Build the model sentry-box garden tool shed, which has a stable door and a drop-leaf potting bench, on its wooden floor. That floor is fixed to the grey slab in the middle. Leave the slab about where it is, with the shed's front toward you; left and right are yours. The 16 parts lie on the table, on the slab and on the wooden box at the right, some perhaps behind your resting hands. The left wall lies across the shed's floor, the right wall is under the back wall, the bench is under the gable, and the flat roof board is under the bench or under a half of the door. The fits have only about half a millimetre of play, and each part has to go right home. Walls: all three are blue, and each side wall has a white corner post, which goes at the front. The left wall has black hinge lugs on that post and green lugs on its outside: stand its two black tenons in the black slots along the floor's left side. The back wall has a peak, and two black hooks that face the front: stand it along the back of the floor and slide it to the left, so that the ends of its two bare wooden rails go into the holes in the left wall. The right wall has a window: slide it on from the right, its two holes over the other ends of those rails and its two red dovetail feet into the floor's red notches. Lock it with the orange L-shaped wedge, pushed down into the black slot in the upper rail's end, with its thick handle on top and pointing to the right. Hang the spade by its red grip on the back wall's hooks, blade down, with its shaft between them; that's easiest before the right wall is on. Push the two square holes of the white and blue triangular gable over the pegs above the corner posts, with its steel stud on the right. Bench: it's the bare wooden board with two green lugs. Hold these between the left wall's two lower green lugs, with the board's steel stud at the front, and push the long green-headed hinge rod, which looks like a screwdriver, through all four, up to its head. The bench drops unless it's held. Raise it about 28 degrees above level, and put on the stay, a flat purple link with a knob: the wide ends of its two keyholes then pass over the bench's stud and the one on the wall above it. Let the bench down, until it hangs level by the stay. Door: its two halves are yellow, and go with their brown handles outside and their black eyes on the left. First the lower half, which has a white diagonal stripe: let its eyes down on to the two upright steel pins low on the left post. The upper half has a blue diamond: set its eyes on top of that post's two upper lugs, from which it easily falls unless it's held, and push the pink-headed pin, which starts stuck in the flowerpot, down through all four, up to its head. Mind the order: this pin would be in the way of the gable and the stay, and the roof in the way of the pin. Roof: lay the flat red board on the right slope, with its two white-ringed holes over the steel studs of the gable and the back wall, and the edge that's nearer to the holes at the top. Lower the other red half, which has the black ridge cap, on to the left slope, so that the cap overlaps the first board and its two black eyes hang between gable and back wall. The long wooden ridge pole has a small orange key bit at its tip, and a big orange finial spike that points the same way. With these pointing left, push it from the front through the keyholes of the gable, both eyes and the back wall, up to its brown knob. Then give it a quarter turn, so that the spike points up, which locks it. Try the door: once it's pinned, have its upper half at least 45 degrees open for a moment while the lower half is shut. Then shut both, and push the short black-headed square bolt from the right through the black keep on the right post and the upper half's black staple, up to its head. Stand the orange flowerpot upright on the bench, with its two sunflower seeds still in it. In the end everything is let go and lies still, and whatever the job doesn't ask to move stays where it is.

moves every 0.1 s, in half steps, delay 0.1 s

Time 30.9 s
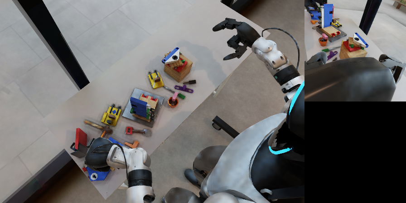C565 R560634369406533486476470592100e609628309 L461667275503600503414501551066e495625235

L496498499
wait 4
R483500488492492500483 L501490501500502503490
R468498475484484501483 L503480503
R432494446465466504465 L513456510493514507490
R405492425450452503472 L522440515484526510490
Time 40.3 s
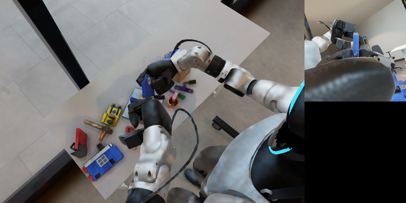C565 R498626320470459414408535516009e563624322 L489615284431573502546541579070e493573223

R528492523511500500495 L466538497506478466492
R556486549530502502495 L469542502508478465490
R574486562541500502495 L469542505509478466492
R571490573557502504495 L470544507509476466490
R555498566564500505495 L469544508509476466493
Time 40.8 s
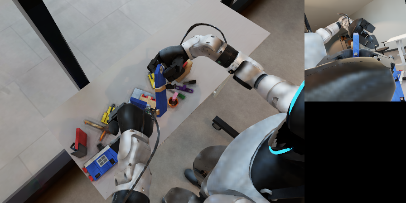C565 R508623330469477408408530524009e571621327 L481623284454589496539524589054e491576223

R522518554569502505495 L474548514509476466494
R494528545572502505495 L478550518509476466500
R453548526572504505495 L481552521511476465495
R429562513572506505495 L480550522511474465500
R411570497562504504495 L483558528511472462500
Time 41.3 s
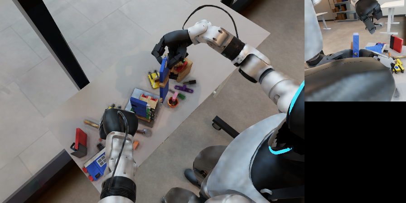C565 R508627338469524408407511534009e572617329 L475636286480598494527512596046e487582230

R404570490555504502495 L489566535511470459500
R424560490540506501495 L489572541511466459500
R445550486528504500495 L494574545511468459500
R473534498516506499495 L492574547511466462500e502582542
R487520498507504499495 L495574547511466462500e511586543
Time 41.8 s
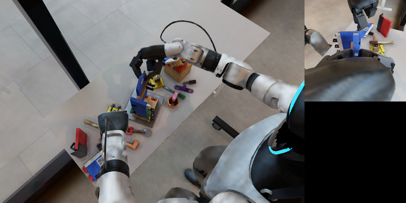C565 R491639333468551420407498536009e560618325 L474655293512599496507503600045e485594241

R497508503 L496554540508472470500
R497504503 L494532534507478482500
L493512518503488492500
L493502507503494497500
L494496503
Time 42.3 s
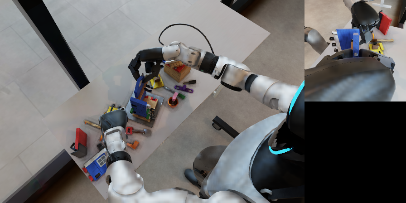C565 R490640333467552421407498537009e559619324 L474666299529596502492500600045e488607248

L500498503
L499496501
L500498503
hold
hold
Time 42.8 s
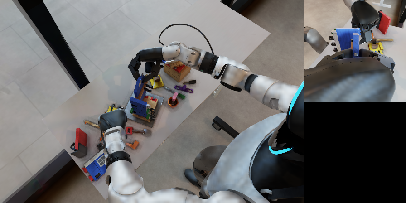C565 R490640333467553422407497538009e559619324 L474666299529596503491500600045e488607248

hold
hold
R500498497500500503495
R499496496
R496498490
R497504489
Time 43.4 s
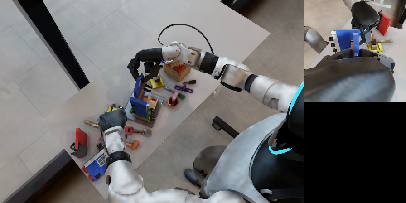C565 R489640332466553422407496537009e559619324 L474665299529596503491499600045e488607248

R499506490
R500506492
R500506492
R500506492
R499506490
